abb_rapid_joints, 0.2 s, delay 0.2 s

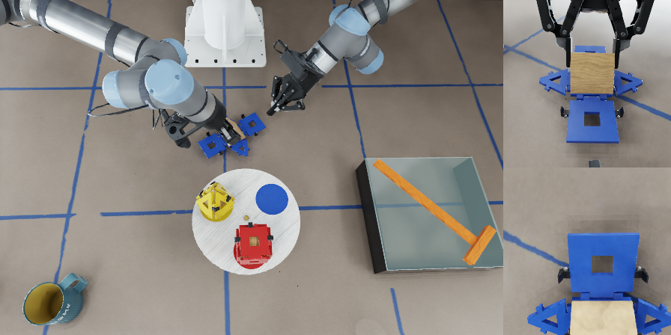R joints 30 -48 78 -62 128 -222, 390 12 65, -20 37 -90, -88 -48 0, 58. L joints -13 -102 -93 -162 -82 -20, 323 131 44, 35 -61 -71, -87 -49 0, 0. Camera 846 8 819, -41 7 -91, 5 100 5
T_ROB_R: MoveAbsJ [30.2,-47.5,78.4,-61.6,128.2,-221.7], vmax, fine, tool0;
T_ROB_R: g_MoveTo 58.4;
T_ROB_L: MoveAbsJ [-13.4,-102.4,-93.2,-162.2,-81.8,-20.5], vmax, fine, tool0;
T_ROB_L: g_MoveTo 0.5;

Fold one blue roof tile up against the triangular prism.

T_ROB_R: g_MoveTo 18.1;
T_ROB_L: MoveAbsJ [-14.1,-107.4,-86.5,-163.8,-82.5,-20.4], vmax, fine, tool0;
T_ROB_L: g_MoveTo 0.3;
